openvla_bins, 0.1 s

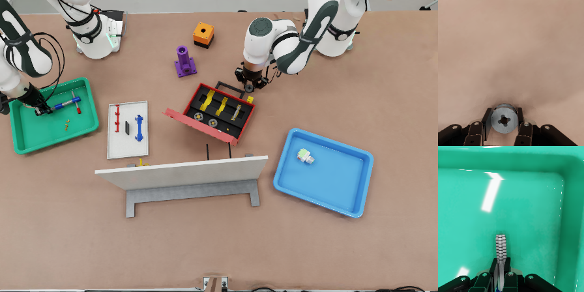R -711 -150 1152, 1 33 94, -41 -86 31, 13. L 130 -249 1176, 2 33 94, 91 39 -15, 36. Camera 1043, -1 -33 -94

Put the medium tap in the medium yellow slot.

128 125 119 128 128 128 0 127 127 118 128 128 128 0
